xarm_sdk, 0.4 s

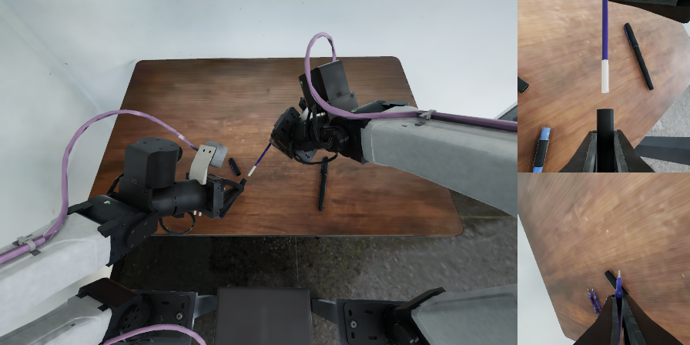R 354 -14 111, 38 54 -75, -33 -68 -66, 4. L 239 68 100, 40 -70 -60, -45 -72 54, 12. Camera 53 1 555, 44 4 -90, 4 -100 -3
right.set_servo_cartesian([353.6, -13.7, 110.5, -138.9, -4.3, -30.0])
right.set_gripper_position(39)
left.set_servo_cartesian([239.3, 67.5, 100.0, 138.1, -36.7, -3.9])
left.set_gripper_position(109)

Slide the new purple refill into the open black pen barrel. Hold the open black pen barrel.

right.set_servo_cartesian([346.6, -7.0, 112.5, -139.0, -4.3, -30.0])
right.set_gripper_position(0)
left.set_servo_cartesian([239.1, 67.6, 100.0, 138.1, -36.7, -3.9])
left.set_gripper_position(0)
